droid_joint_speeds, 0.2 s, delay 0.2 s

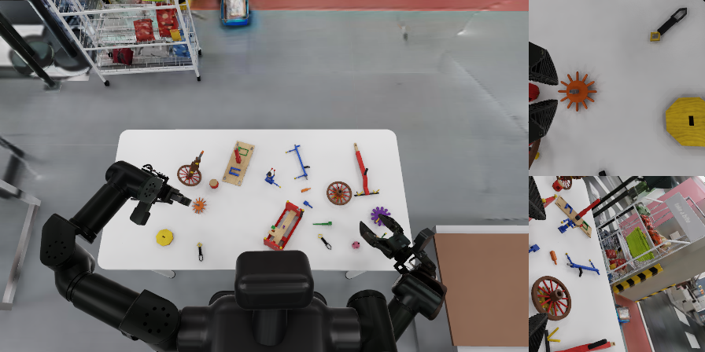R joints 18 -1 -45 -125 -14 49 69, 362 -335 163, 81 54 -24, 39 -80 -46, 94. L joints -79 67 -85 -96 -96 -67 12, 428 309 104, 9 -31 -95, 51 83 -22, 18. Camera 29 1 1346, 37 1 -93, 1 -100 -1

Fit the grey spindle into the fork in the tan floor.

[0.00, 0.00, 0.00, 0.00, 0.00, 0.00, 0.00, 0.00, 0.07, -0.05, -0.02, 0.05, -0.01, 0.07, -0.03, 0.81]
